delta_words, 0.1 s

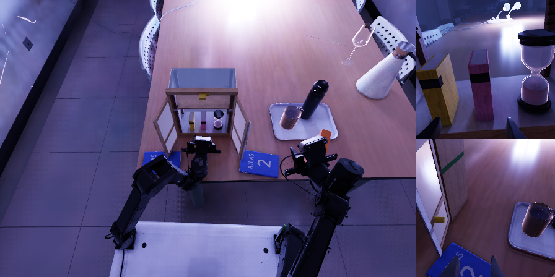R 279 670 350, -29 34 90, 95 -2 32, 23. L -46 881 533, 1 -1 100, 99 13 -1, 51. Camera 962, -2 86 51, 100 2 0

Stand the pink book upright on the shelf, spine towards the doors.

R left 5 down 2 near 1 ccw 2 tipleft 1 open 1 L right 3 down 7 near 2 tipnear 1 ccw 1 tipright 4 open 1
